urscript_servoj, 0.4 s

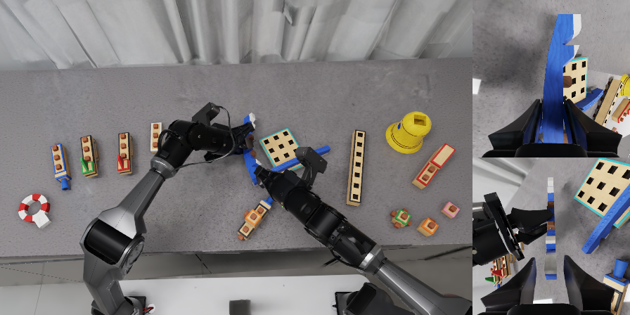R joints 46 68 -55 -21 29 91, 291 -65 154, 68 42 -60, -22 -67 -71, 31. L joints -29 110 -101 -25 55 -43, 395 -27 94, 26 -56 -79, 27 -74 62, 24. Camera -6 -8 888, 42 1 -91, -2 -100 -2
servoj([0.7961, 1.1871, -0.9580, -0.3752, 0.4989, 1.5863]) # right
rq_move(175) # right
servoj([-0.5115, 1.9146, -1.7681, -0.4393, 0.9610, -0.7440]) # left
rq_move(194) # left

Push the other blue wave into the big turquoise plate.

servoj([0.7652, 1.2960, -0.9641, -0.4038, 0.3936, 1.5996]) # right
rq_move(174) # right
rq_move(255) # left
